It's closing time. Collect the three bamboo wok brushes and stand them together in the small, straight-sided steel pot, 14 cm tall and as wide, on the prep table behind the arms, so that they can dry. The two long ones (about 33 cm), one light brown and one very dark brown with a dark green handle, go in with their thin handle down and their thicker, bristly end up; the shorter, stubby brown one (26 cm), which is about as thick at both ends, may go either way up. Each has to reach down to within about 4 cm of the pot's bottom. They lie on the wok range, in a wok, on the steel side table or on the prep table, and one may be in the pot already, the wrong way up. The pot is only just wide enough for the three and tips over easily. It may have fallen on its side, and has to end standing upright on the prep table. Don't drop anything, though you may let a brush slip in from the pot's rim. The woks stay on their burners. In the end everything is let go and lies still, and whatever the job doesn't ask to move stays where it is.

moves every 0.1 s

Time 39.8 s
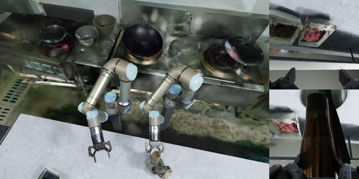C556 R537815316501538408600499501065 L451793307526546415596493525087

R496530498
R494558497
R494580499
R498584502
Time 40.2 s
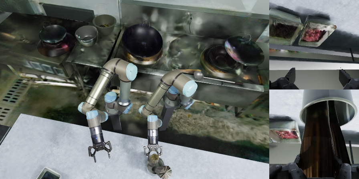C556 R536835315501538408600499501065 L451793307526546415596493525087

R502574505
R503550505
R502523503
R500506501
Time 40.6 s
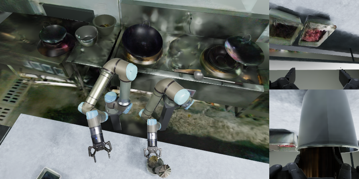C556 R537852317501538408600499501065 L451793307526546415596493525087

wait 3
R500502501
R499503501
R499503500
R499503500
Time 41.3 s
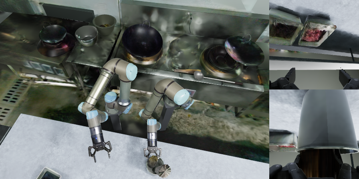C556 R536852317501538408600499501065 L451793307526546415596493525087

R500503500
R500504500
R500504500
R500503500
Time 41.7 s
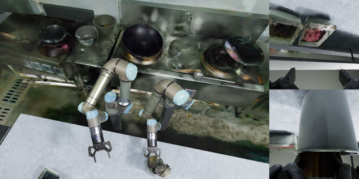C556 R536853317501538408600499501065 L451793307526546415596493525087

R500503500
R500503500
R500504500
R500503500
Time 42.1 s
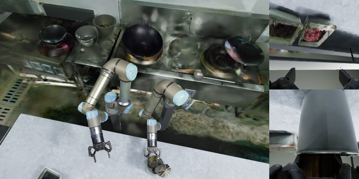C556 R536854317501538407600499501065 L451793307526546415596493525087

R500500500
hold
R500499500
hold
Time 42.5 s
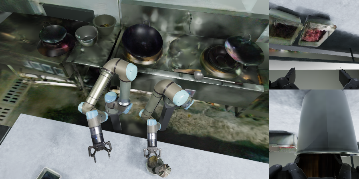C556 R536854317501538408600499501065 L451793307526546415596493525087

R500499500500500500523
R500498500499500501523
R500498500499500500523
R500499500500500500515
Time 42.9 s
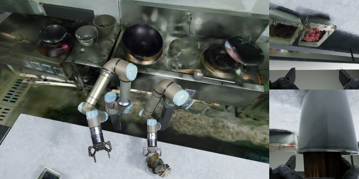C556 R536853317501537407600500501087 L451793307526546415596493525087

hold
hold
hold
hold
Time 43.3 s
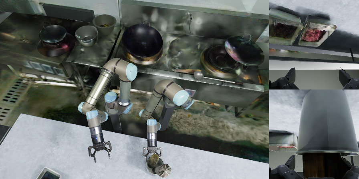C556 R536854317501538407600499501088 L451793307526546415596493525087

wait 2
R498492505
R494473518
R490450536
R492436550
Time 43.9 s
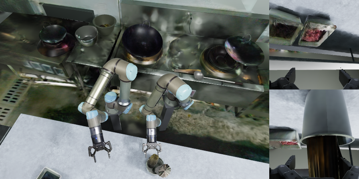C556 R535842325501538408600499501088 L451793307526546415596493525087

R498436555
R504447549
R505466534
R503485516
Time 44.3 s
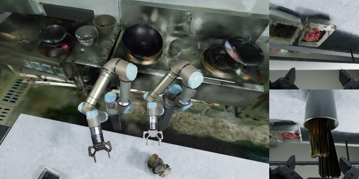C556 R536825340501538407600499501088 L451793307526546415596493525087

R500497504
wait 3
R503501499501500499500
R514500496503499498500
R531499492506499496500
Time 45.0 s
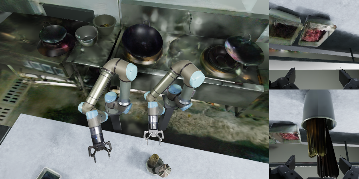C556 R539825340502540408600497501088 L451793307526546415596493525087

R549498489509498495500
R565499490513497494500
R579499496515496495500
R590499505518496496500
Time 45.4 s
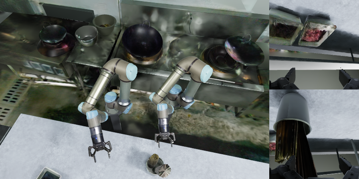C556 R563824337509554416599490504088 L451793307526546415596493525087

R597500517519496497500
R601500530521496499500
R599500545520496501500
R594499559520495504500
